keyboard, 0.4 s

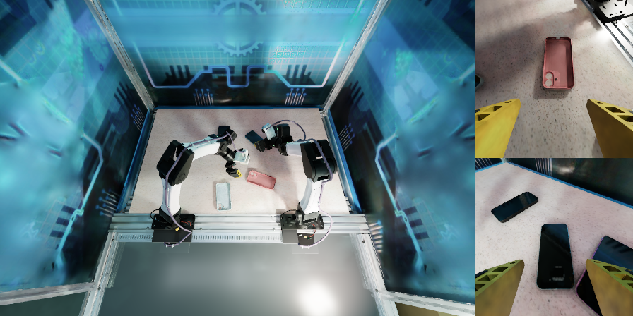R 139 911 643, -53 59 60, 76 1 65, 85. L 24 904 460, 65 73 -23, -33 -1 -94, 89. Camera 972, -1 87 50, 100 1 0

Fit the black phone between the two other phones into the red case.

R> x1 L> f8 s3
